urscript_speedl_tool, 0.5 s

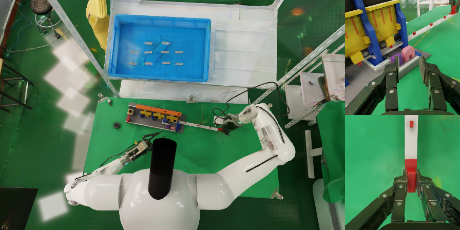R 327 1284 306, -15 99 2, 20 1 98, 12. L -59 1271 268, 80 15 58, 58 10 -81, 31. Camera 1347, 1 95 30, 100 -1 0

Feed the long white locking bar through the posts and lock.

speedl(in_tool([0.026, 0.001, 0.004, 0.00, 0.00, 0.00]), a=5) # right
rq_move(255) # right
speedl(in_tool([0.000, 0.000, 0.000, 0.00, 0.00, 0.00]), a=5) # left
rq_move(171) # left
